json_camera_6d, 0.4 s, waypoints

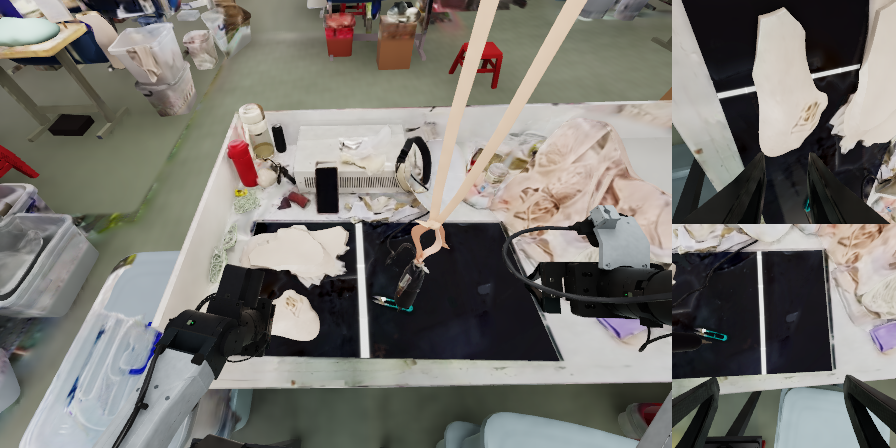R 352 92 413, 7 12 99, 100 1 -7, 98. L -153 213 584, 7 27 96, 9 -96 26, 35. Camera 716, -3 -60 -80
{"right": {"position": [0.352, 0.092, 0.413], "rotation": [0.014, -0.993, 0.118, 0.997, 0.005, -0.072], "gripper": 0.098}, "left": {"position": [-0.153, 0.213, 0.584], "rotation": [-0.993, -0.072, 0.092, 0.094, -0.960, 0.263], "gripper": 0.035}}

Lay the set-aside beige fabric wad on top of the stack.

{"right": {"position": [0.352, 0.092, 0.413], "rotation": [0.014, -0.993, 0.118, 0.997, 0.005, -0.072], "gripper": 0.098}, "left": {"position": [-0.151, 0.266, 0.664], "rotation": [-0.990, -0.091, 0.109, 0.117, -0.958, 0.263], "gripper": 0.036}}
